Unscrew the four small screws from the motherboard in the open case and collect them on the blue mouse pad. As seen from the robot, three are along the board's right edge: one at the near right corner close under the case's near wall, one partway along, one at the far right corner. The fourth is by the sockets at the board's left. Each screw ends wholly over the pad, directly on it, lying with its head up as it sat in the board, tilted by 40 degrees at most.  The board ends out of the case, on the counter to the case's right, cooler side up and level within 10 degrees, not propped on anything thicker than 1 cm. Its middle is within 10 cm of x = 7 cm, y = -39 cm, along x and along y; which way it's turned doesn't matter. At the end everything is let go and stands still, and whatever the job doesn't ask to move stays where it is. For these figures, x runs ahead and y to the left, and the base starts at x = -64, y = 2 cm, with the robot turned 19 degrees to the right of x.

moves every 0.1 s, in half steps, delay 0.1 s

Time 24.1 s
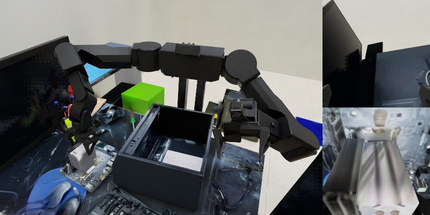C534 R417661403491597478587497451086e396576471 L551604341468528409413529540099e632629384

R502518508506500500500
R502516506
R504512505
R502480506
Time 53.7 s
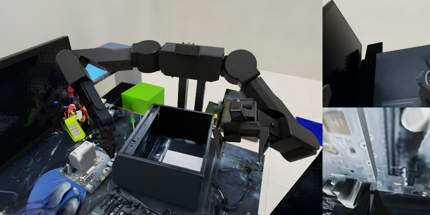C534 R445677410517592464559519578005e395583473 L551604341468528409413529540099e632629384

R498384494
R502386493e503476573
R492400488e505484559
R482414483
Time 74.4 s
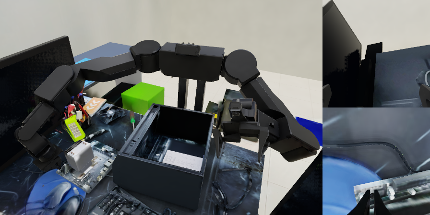C534 R390681398514597519555477580005e404590439 L551604341468528410413529540099e632629384

R492492503
R492494503
R492496503
R493496504
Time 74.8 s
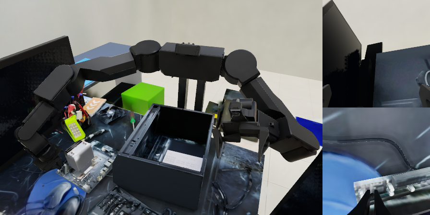C534 R390681397514597519554477581005e404589439 L551604341468528410413529540099e632629384

R493498504
R495498504
R497500503
hold
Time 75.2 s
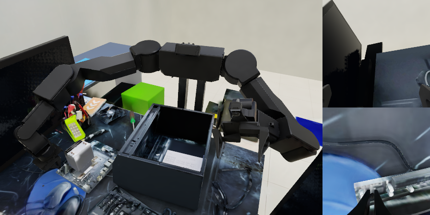C534 R389680398514597519555477580005e404589439 L551604341468528410413529540099e632629384

hold
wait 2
R500488500
R500478500
R494482483501514508500
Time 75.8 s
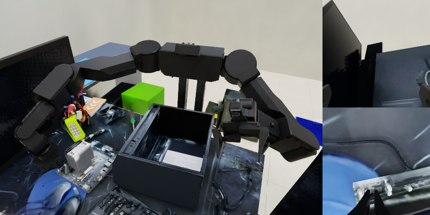C534 R389679398514597518555477580005e404588439 L551604341468528410413529540099e632629384

R492494471501528515500
R490504470506528517500
R501504464504526513500
R501502453504526518500
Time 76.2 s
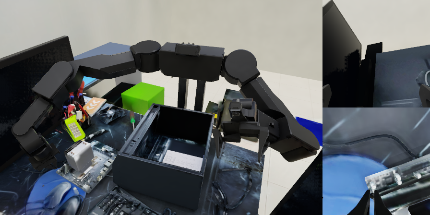C534 R387678393509598517574482564005e404586438 L551604341468528410413529540099e632629384

R502498449501528516500e508512485
R505498452501526515500e506516487
R517506448497528509500
R513512458504526513500
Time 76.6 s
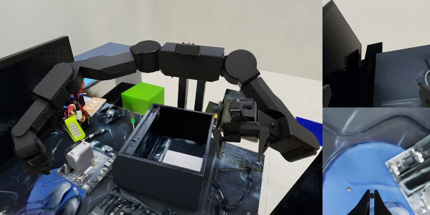C534 R383676385500599516590493544005e405587435 L551604341468528410413529540099e632629384

R518512452504526511500
R518524460503518509500
R514532472502510506500
R508534485501508504500
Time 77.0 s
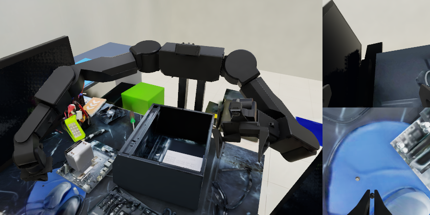C534 R385679379495598519596499529005e408589431 L551604341468528410413529540099e632629384

R506528485501508504500
R508518485
R512518485
R511520490
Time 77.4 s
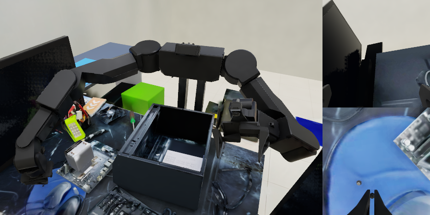C534 R384681378494598519597501526005e409591429 L551604341468528410413529540099e632629384

R512524492
R512524492
R511520490
R511516490
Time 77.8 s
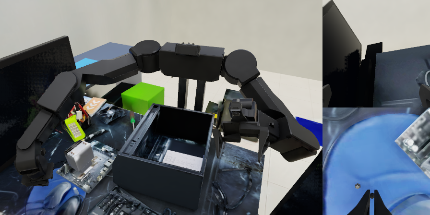C534 R384683378495598519597500526005e410592428 L551604341468528410413529540099e632629384

R510512491500498500514
R512512492500498500511
R512510492502498499507
R514510491
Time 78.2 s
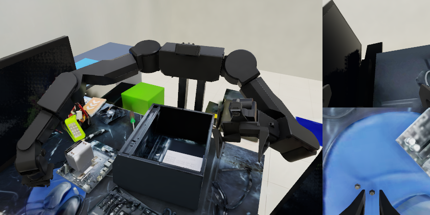C534 R384684378495598519597500525016e410593427 L551604341468528410413529540099e632629384

R512510492
R511508494
R505504496
hold
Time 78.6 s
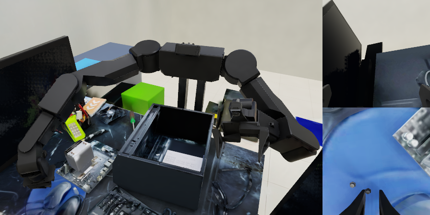C534 R385685377495598519597500526015e411594426 L551604341468528410413529540099e632629384

hold
hold
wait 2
R498458507
R498418513
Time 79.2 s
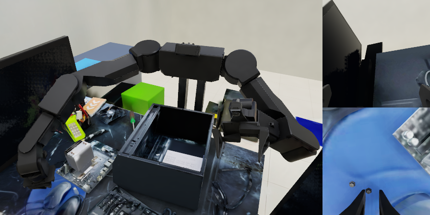C534 R386684378494597522597500526015e410591429 L551604341468528410413529540099e632629384

R494410534
R481432557494502500500
R486462580
R498472583
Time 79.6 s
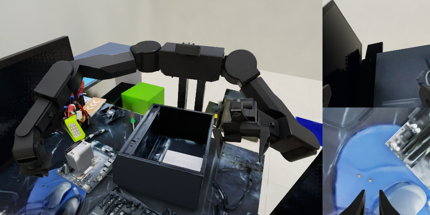C534 R385671385495598519597500525015e404583440 L551604341468528409413529540099e632629384

R504466577
R505468568497500499500
R512480563493514498500
R519486559487528500500
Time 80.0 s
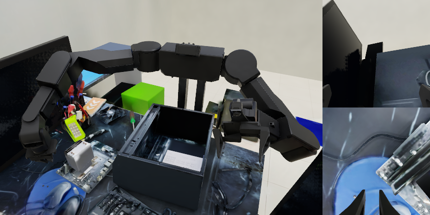C534 R385666398495598517598503517015e398579457 L551604341468528409413529540099e632629384

R531490562485532499500
R541492560484532497500
R549492553484530497500
R551492553484530497500
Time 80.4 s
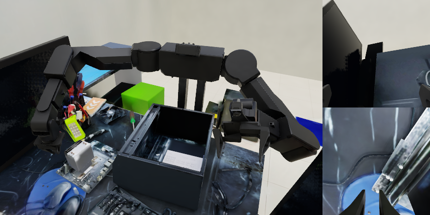C534 R389666407496600509600505494015e396577470 L551604341468528409413529540099e632629384

R552492555484530497500
R548494558484530497500
R548498558486530496500
R550500562489530497500
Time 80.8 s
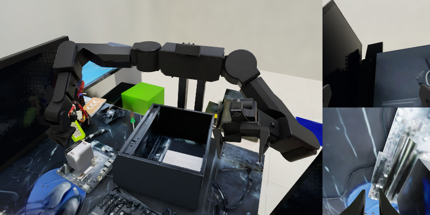C534 R397665416496600498595503469015e396577483 L551604341468528409413529540099e632629384

R551502559487532498500
R550500557486532496500
R548516551489526497500
R543528541491520499500
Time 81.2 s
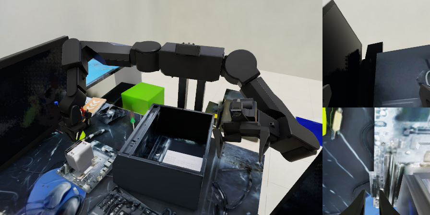C534 R405668425493599487584498446015e396578491 L551604341468528409413529540099e632629384

R531522530499510496500
R518526517
R507532508
R510538511
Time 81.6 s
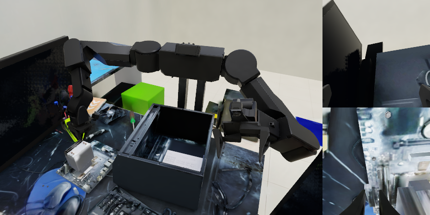C534 R408672427494599486582497443015e396578491 L551604341468528409413529540099e632629384

R507530502
R504524501
R504522505
R504520507
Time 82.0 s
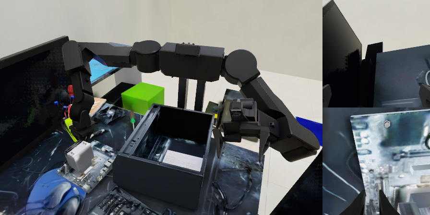C534 R409677426494599486582497443015e396580487 L551604341468528409413529540099e632629384

R504518505
R503518503
R503518503
R503512503
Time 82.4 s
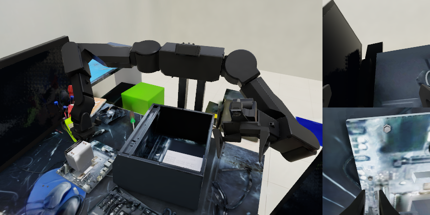C534 R409679426494599486582497443015e395581486 L551604341468528409413529540099e632629384

R502506506
R500504506
R500504506
R500504506
R500504506
R501502504
